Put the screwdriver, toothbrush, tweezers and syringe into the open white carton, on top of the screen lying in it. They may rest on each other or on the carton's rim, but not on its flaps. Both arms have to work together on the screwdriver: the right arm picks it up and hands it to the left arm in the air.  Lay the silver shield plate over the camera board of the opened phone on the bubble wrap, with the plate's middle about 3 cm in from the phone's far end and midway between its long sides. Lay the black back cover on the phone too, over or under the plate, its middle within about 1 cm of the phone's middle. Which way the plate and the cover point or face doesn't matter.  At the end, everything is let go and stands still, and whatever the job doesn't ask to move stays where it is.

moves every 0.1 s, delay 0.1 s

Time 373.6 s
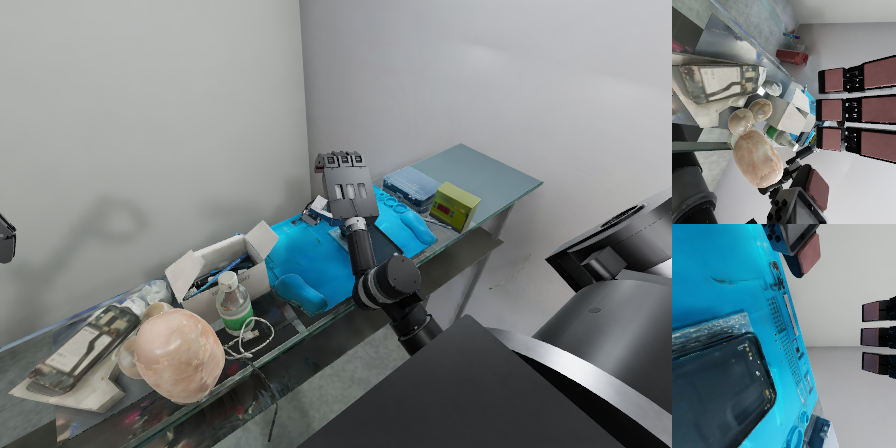C542 R488624419413504549549508587095e565653303 L383576323598481496491474404040e323601201 E464541

hold
R498499501e499500502
R493497503502498499500e498499505
R486495505503495498500e497499508
R480493507504493498500e495498512
R473491509505491498500e494497517
R468492510505489496500e493496521
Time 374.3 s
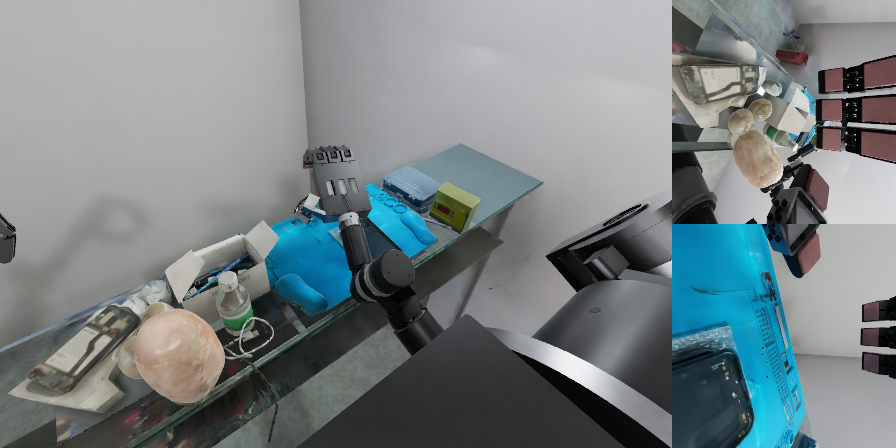C542 R480622421409504541541503591095e563652307 L383576323598481496491474404040e323601201 E464541

R466492510506487495500e492495522
R463493509506486494500e490493525
R461496509505485493500e490492528
R460498507504483493500e489490530
R462502506503482492500e489488531
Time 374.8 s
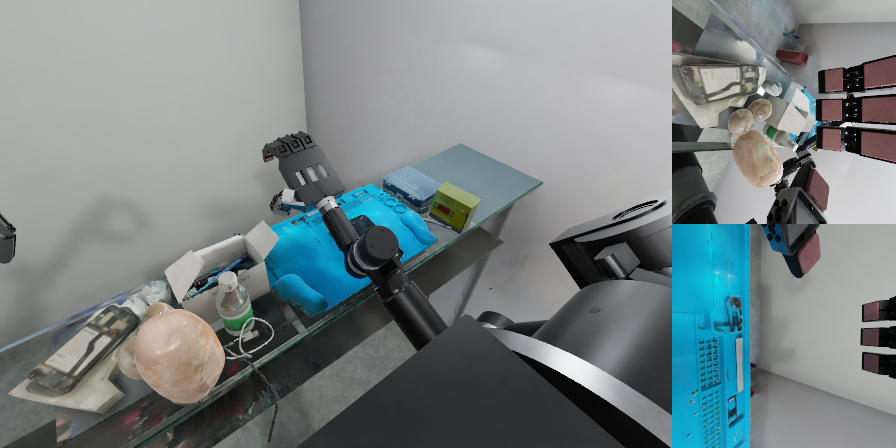C542 R459619426402512515514491599095e559648320 L383576323598481496491474404040e323601201 E464541

R465505504502482491500e489486532
R469507502500482491500e489484532
R473510501499482490500e489482532
R478511498498481490500e489481532
R485512496497482489500e490479531
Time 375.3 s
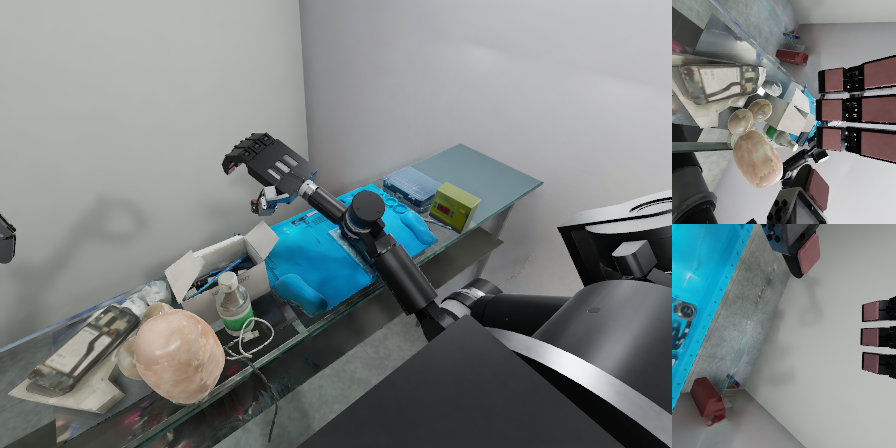C542 R441624426406529479476492597095e553641337 L383576323598481496491474404040e323601201 E464541

R491512495495483489500e491478530
R496511493494483489500e492477529
R502510492493484489500e492477527
R507508491493485490500e493478524
R510506489493486491500e495479522
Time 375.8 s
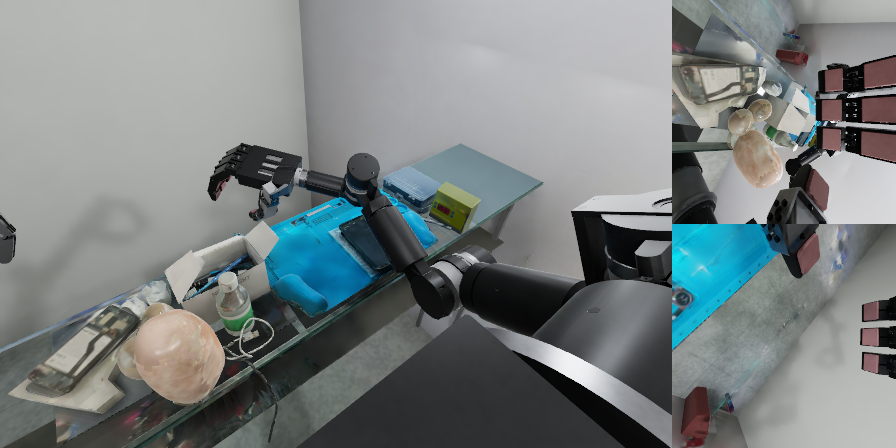C542 R439631420426542446446511583095e549629352 L383576323598481496491474404040e323601201 E464541

R512504489494488491500e496481519
R514502489494489491500e496481517
R514500491494491493500e497483515
R514499492495492494500e498485512
R512499493496494495500e498488510
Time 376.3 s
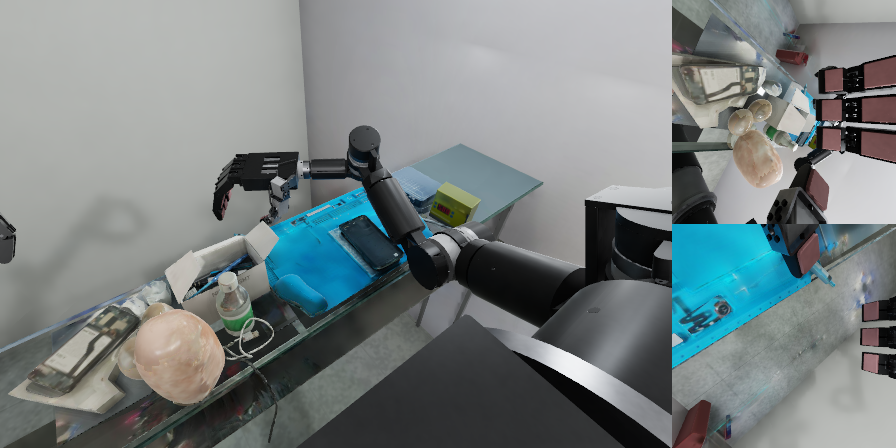C542 R446634414447543427432530567095e547619361 L383576323598481496491474404040e323601201 E464541

R509498495497496496500e499491507
R505499497498497498500e499494504
Re500497502
hold
hold
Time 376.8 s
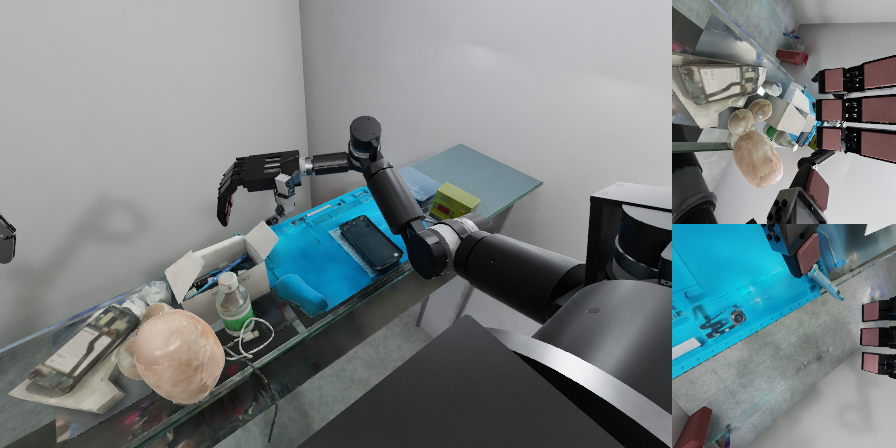C542 R449633412454542422430536562095e547616364 L383576323598481496491474404040e323601201 E464541

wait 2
R501503499
R501505498
R501506497
R500505497
R500505497
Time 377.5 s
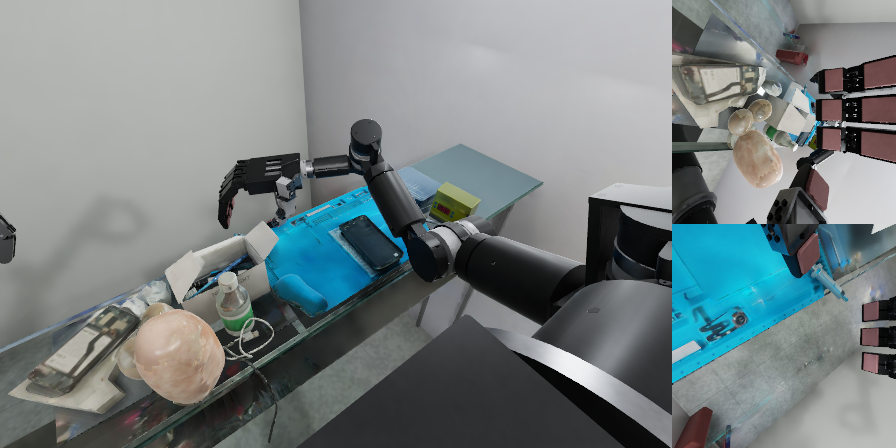C542 R449635411454543422430536562095e547617363 L383576323598481496491474404040e323601201 E464541

R500504498
R500504498
R501504498
R501503498
R500503498
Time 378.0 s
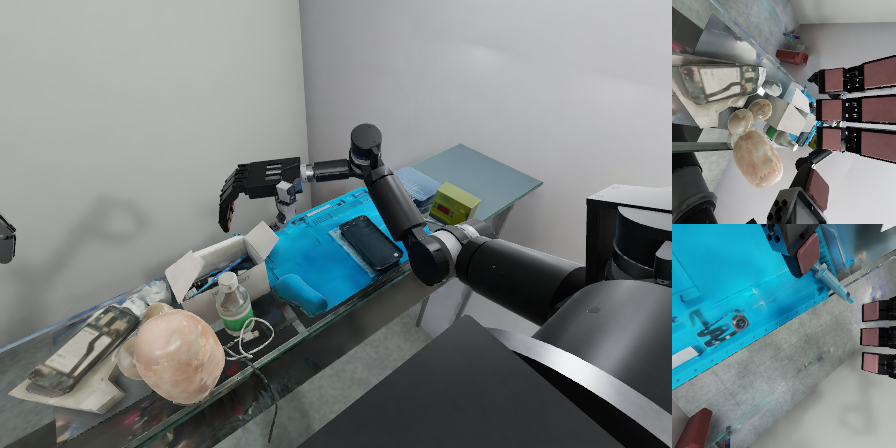C542 R449637410454543422430536562095e548619362 L383576323598481496491474404040e323601201 E464541

R500503498
hold
R500501499
R500502499
R500502499
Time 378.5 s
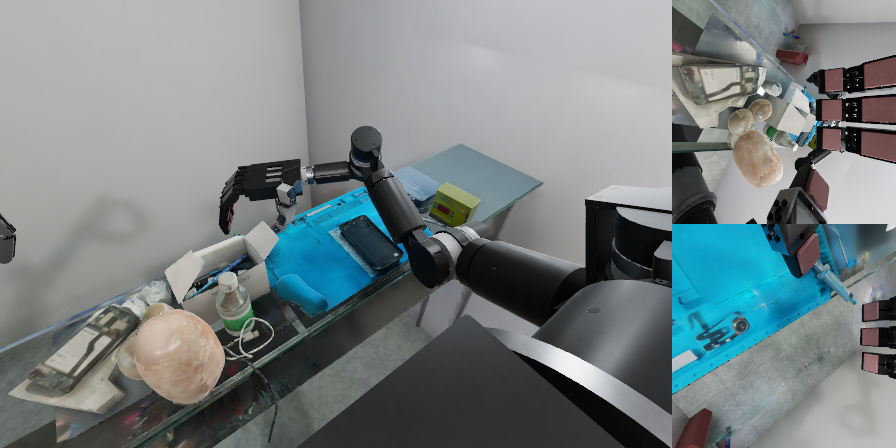C542 R449638409454543422430536562095e548620361 L383576323598481496491474404040e323601201 E464541

R500502499
R500502499
R500503499
R500503499
R500502499
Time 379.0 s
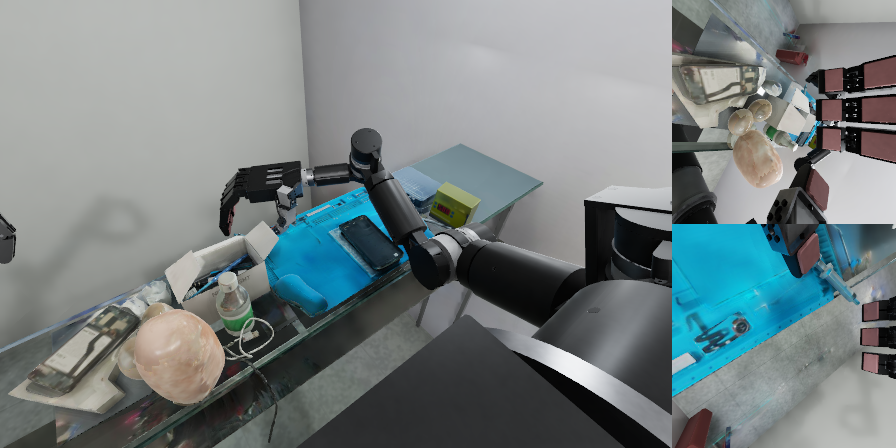C542 R449640409454543422430536562095e548620361 L383576323598481496491474404040e323601201 E464541

R500502499
hold
hold
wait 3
R503501497
R506501495
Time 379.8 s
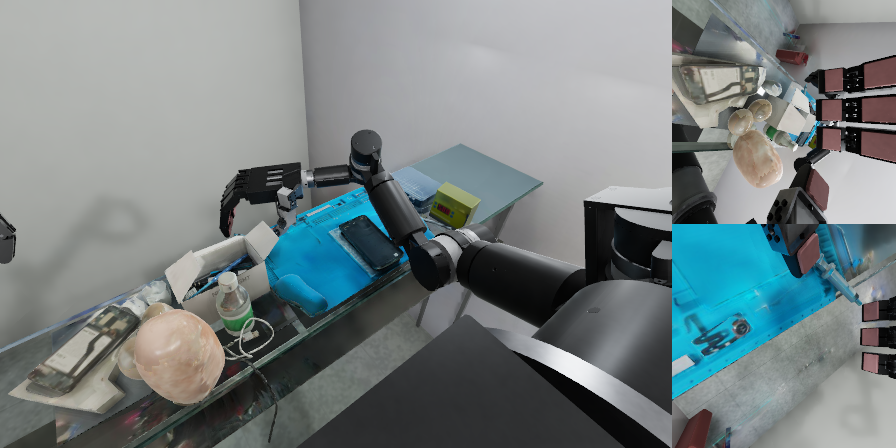C542 R450640408454542422430536562095e548621360 L383576323598481496491474404040e323601201 E464541

R507501494
R507501494
R504501496
R504500497
R505500496
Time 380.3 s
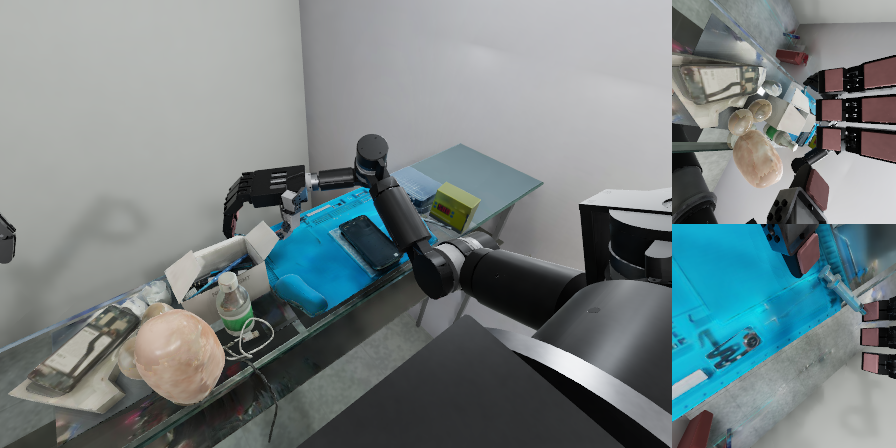C542 R452641405454542422430536562095e550625358 L383576323598481496491474404040e323601201 E464541

R505501496
R504500496
R503500497
R503500497
R503500497
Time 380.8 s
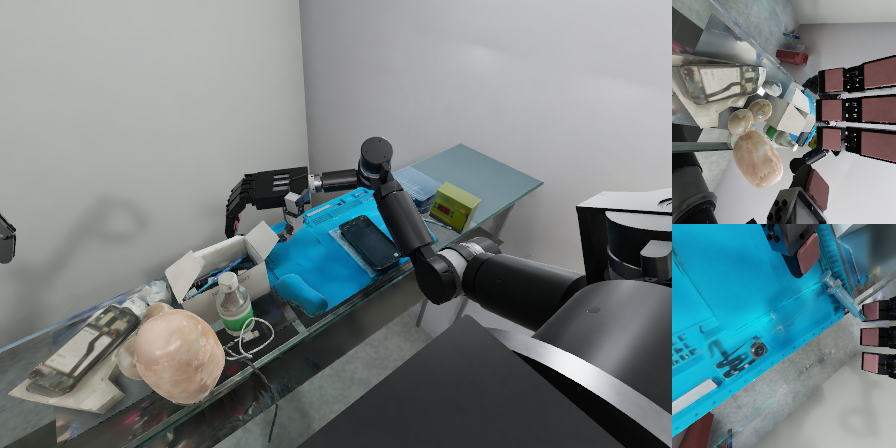C542 R454641403453542422430536562095e552627356 L383576323598481496491474404040e323601201 E464541

R503500498
R503500498
R503501498
R502501499
R501500499
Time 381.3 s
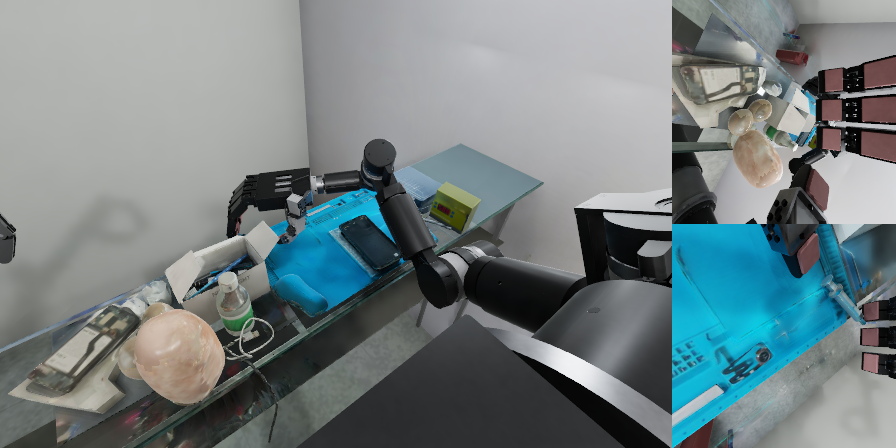C542 R456641402453542422430536562095e553628355 L383576323598481496491474404040e323601201 E464541

R502500498
R502500498
R502500499
R502500499
R502500498
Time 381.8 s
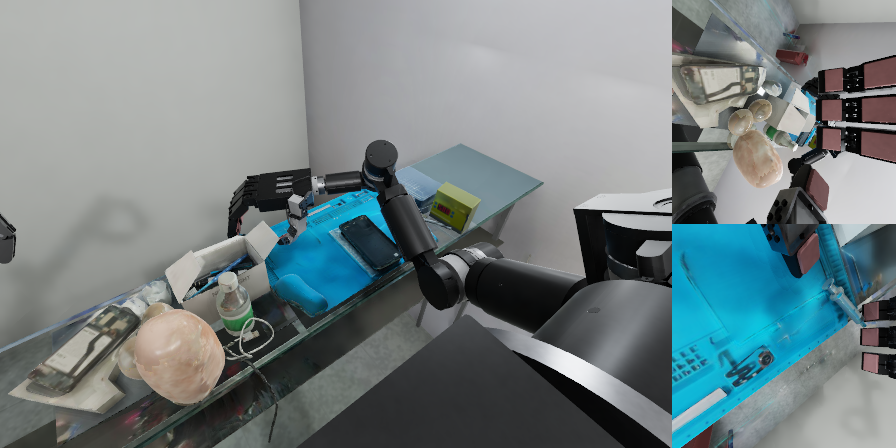C542 R456640401454542422430536562095e553629355 L383576323598481496491474404040e323601201 E464541

R502500498
R502500499
R502500499
R502500498
hold
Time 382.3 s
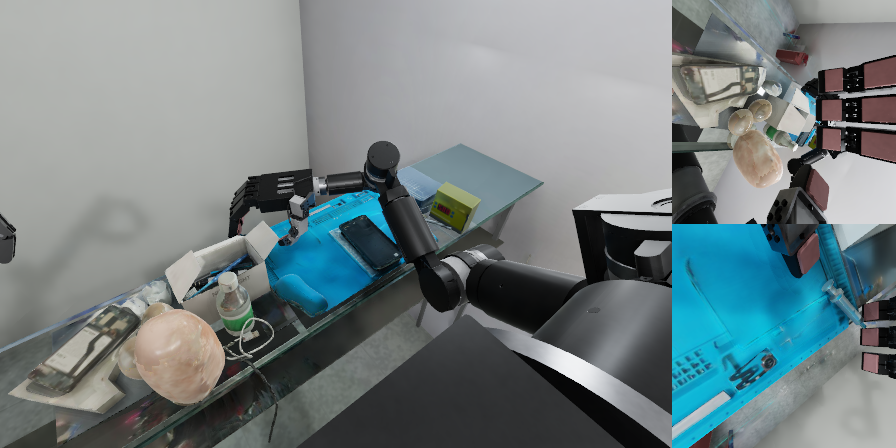C542 R457640400453542422430536562095e554630354 L383576323598481496491474404040e323601201 E464541

hold
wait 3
R495500500500504500500
R490499499500507500500
R492500497500505500500
R495501499500509500500
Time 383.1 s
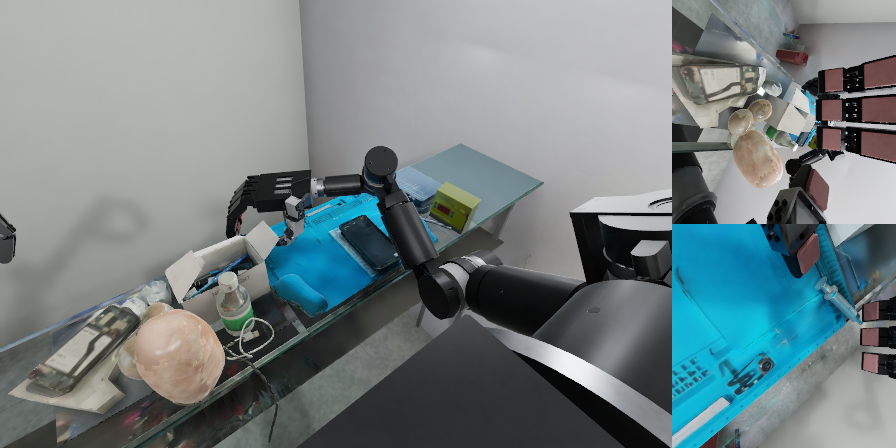C542 R455640400449542425434536566095e553632350 L383576323598481496491474404040e323601201 E464541

R496501501500515500500
R497501499500517500500
R497501499500517500500
R500501496501509500500
R502501493
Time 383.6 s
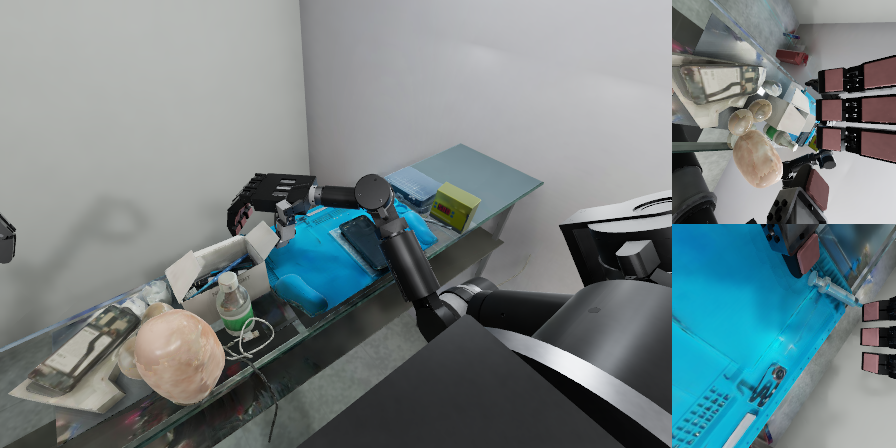C542 R454640401431542442454537581095e551639337 L383576323598481496491474404040e323601201 E464541

R504501494
R503500495
R503500496
R503500496
R503500496
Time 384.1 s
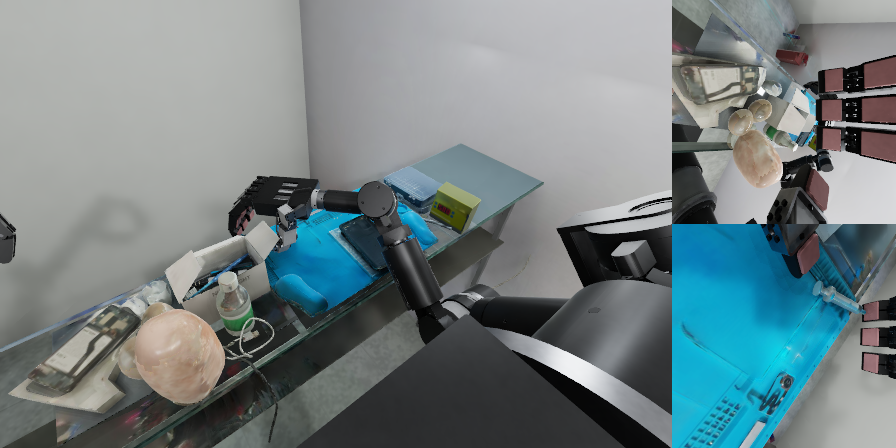C542 R455640398430543442455536581095e552641334 L383576323598481496491474404040e323601201 E464541

R502500496500499500500
R502500497
R503499498
R502500498
R501500498
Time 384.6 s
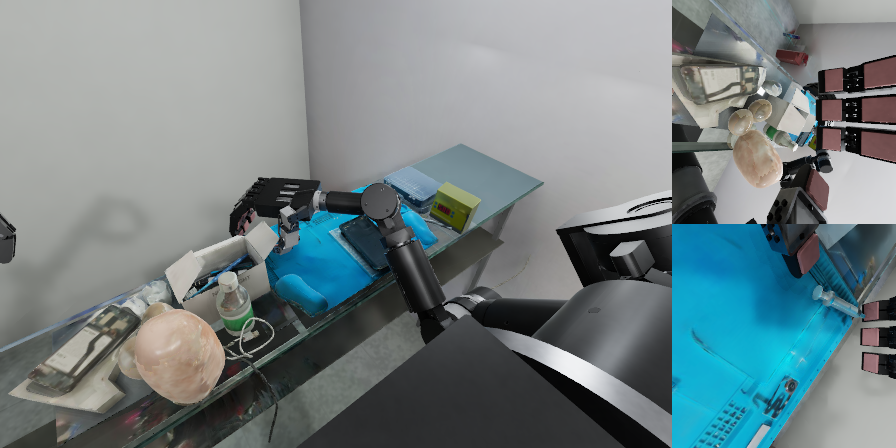C542 R456640396431543442454536581095e553642333 L383576323598481496491474404040e323601201 E464541

R501500498
R501500498
R502500498
R502500498
R501500498
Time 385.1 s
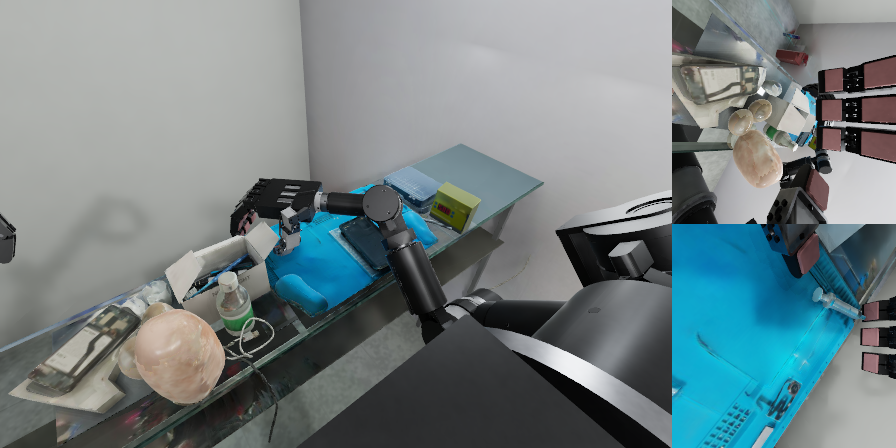C542 R457640395431543442454536581095e553642332 L383576323598481496491474404040e323601201 E464541

R501500498500499500500
R502500498
R502499499
R501499498
R501500498
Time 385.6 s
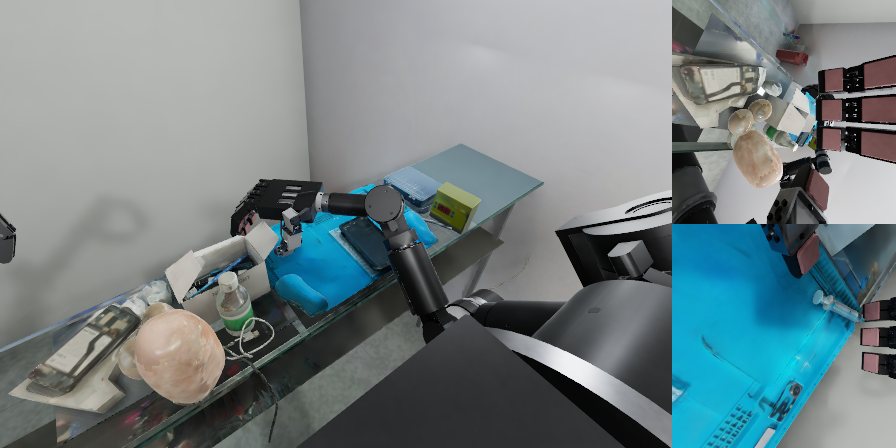C542 R458640394431543441453536581095e554643332 L383576323598481496491474404040e323601201 E464541

hold
hold
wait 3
R505499498501497500500
R510499496503495499500
R513499501502494499500
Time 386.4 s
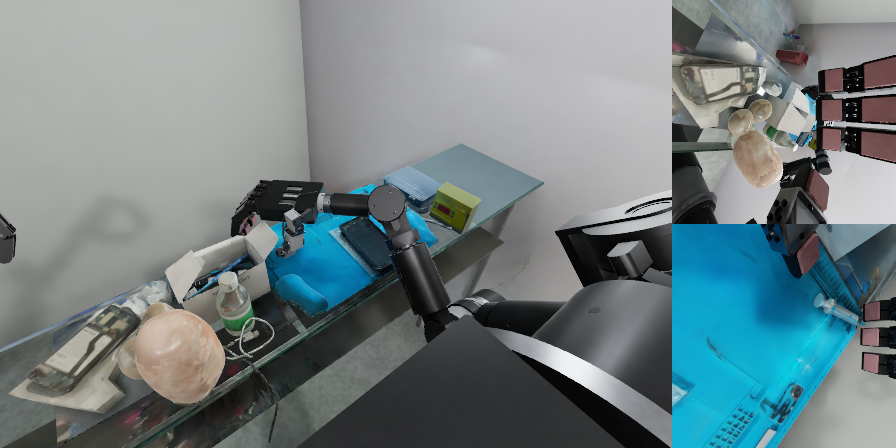C542 R459640393433544440451535580095e555643333 L383576323598481496491474404040e323601201 E464541

R513500504500493500500
R513500506500493500500
R513500506500493500500
R508499505500496500500
R507499504500497500500
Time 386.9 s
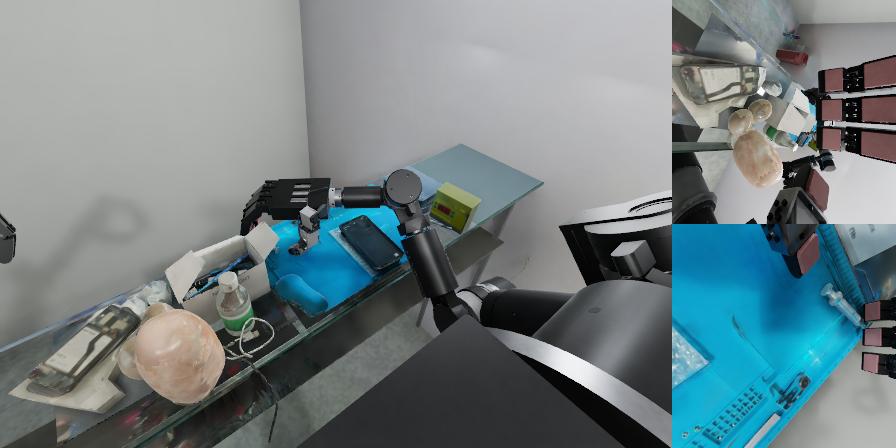C542 R466640394442544432441535573095e561641341 L383576323598481496491474404040e323601201 E464541

R508500504500495500500
R509500505500495500500
R506499504
R505500503500498500500
R506500503500497500500
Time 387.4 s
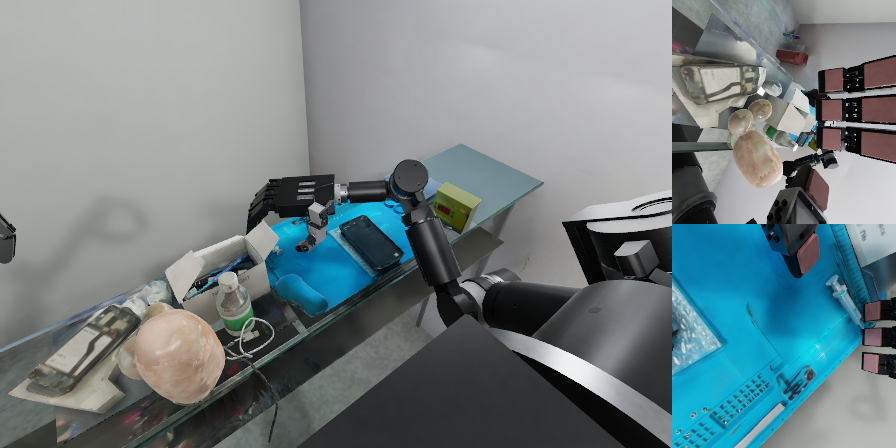C542 R469640396447544428436535569095e563639346 L383576323598481496491474404040e323601201 E464541

R507499504500497500500
R506499503500497500500
R505500503500497500500
R504500503
R504500502500499500500
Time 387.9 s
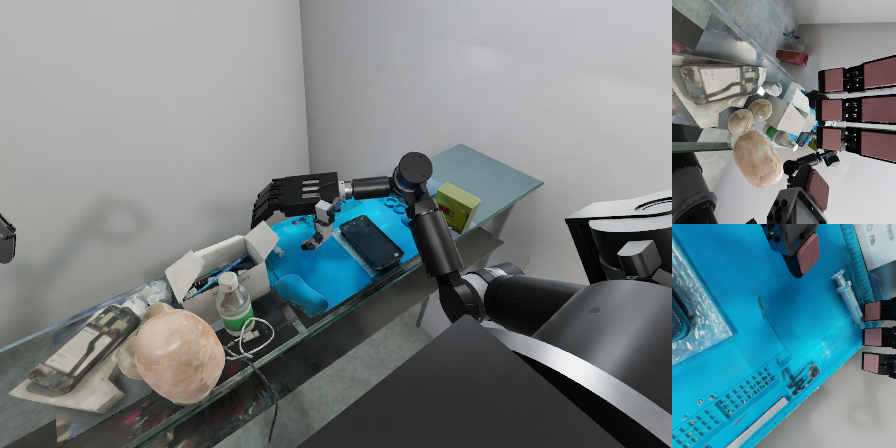C542 R472640397451544425432535565095e565638349 L383576323598481496491474404040e323601201 E464541

R504500502500498500500
R504499502
R503499502
R503500501500499500500
R502500501
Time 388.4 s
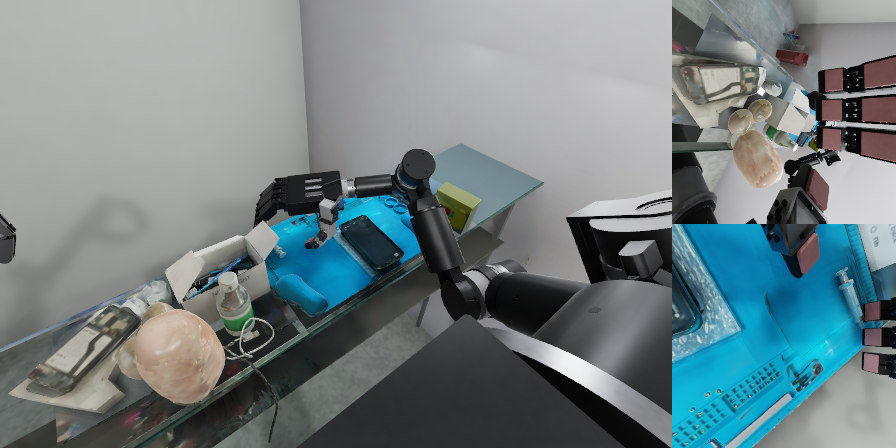C542 R474640397453544424431535563095e566637351 L383576323598481496491474404040e323601201 E464541

R502500502
R502500501500499500500
R502500501
R502500502500499500500
R502500501
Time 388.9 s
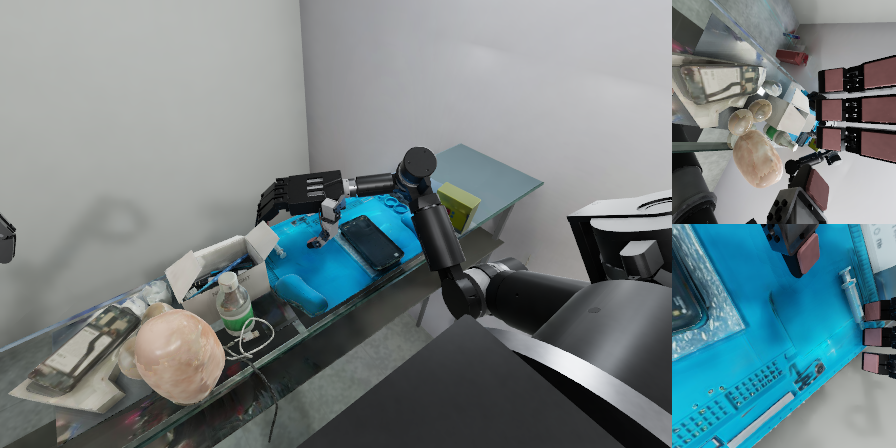C542 R475640398454544423430535562095e566636352 L383576323598481496491474404040e323601201 E464541

R503499501500499500500
R503499501
R502500502
R502500501500499500500
R502500501
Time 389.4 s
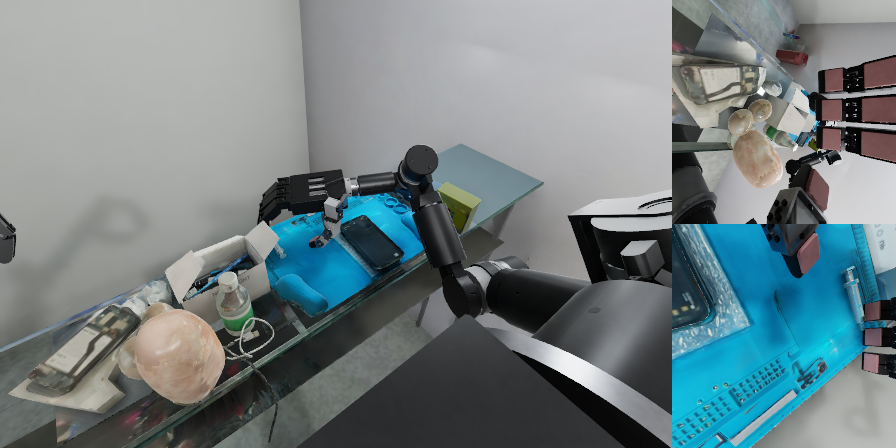C542 R476640398455544422429535561095e567636353 L383576323598481496491474404040e323601201 E464541

R501500501
R501500501
hold
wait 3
R506499500506501501500
R512499499512502501500
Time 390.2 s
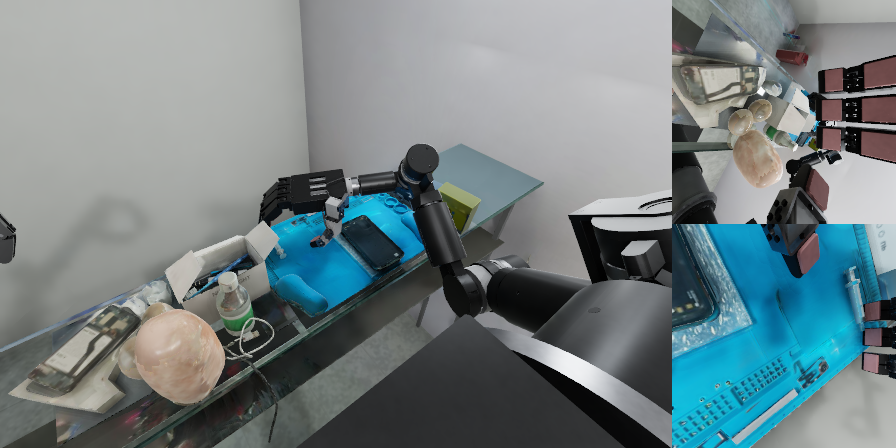C542 R477640399455546423428533561095e568636353 L383576323598481496491474404040e323601201 E464541

R510501498508502501500
R510501498504503500500
R512499498504504499500
R511499498503504498500
R511500498501505498500
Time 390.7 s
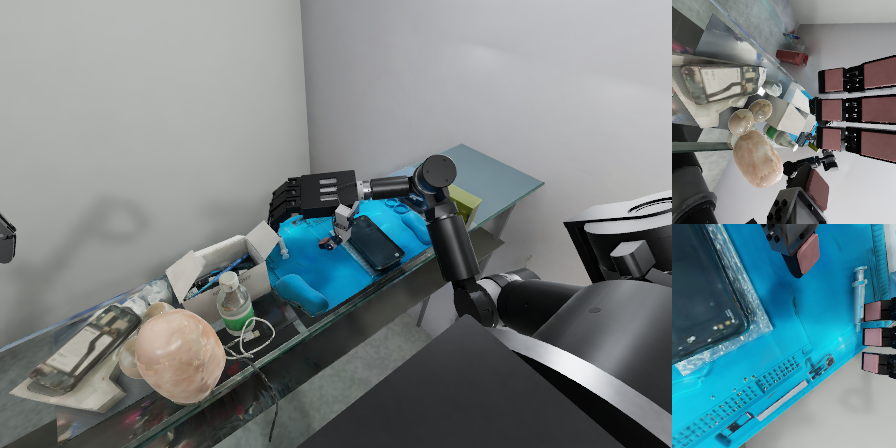C542 R483639398451555432432526569095e573641347 L383576323598481496491474404040e323601201 E464541

R513500498501507499500
R514500498500508499500
R513500498500508499500
R513500497500508499500
R513500495500508499500
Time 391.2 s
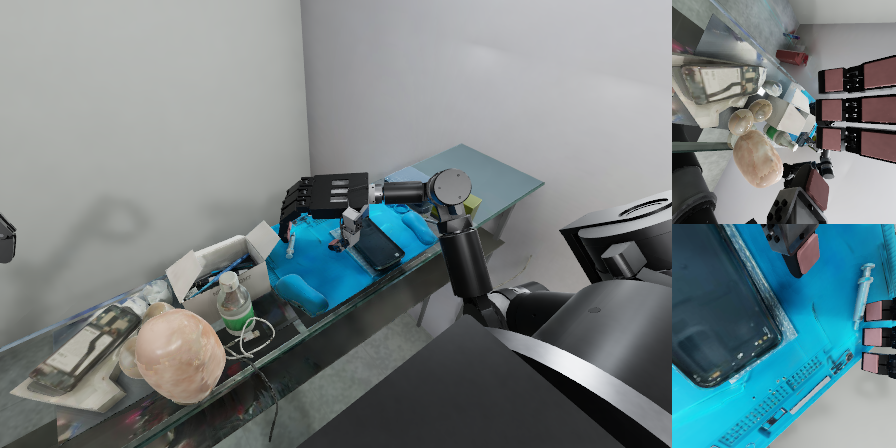C542 R490639397444556439443527578095e577645341 L383576323598481496491474404040e323601201 E464541

R512500496500507499500
R510500496500506499500
R509500496500504499500
R509500495500503500500
R508500496500503500500
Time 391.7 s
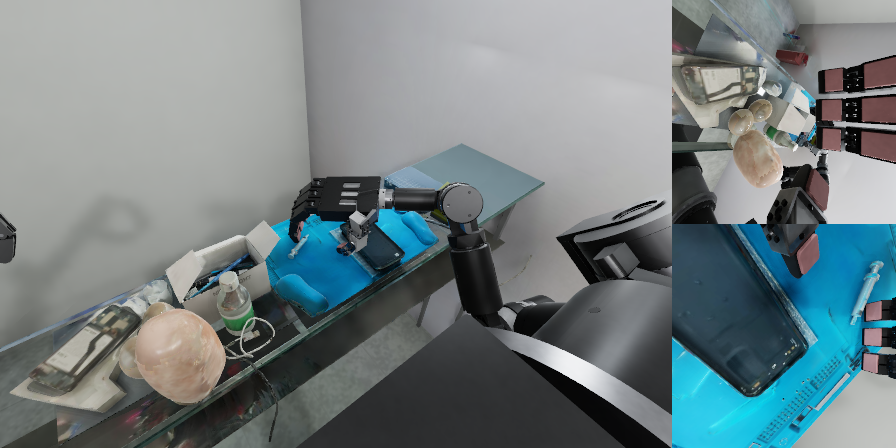C542 R496639394438557446452528583095e580648335 L383576323598481496491474404040e323601201 E464541

R500497500
R493494503500498500500
R492491505500496501500
R493489506501495501500
R494489506501495501500
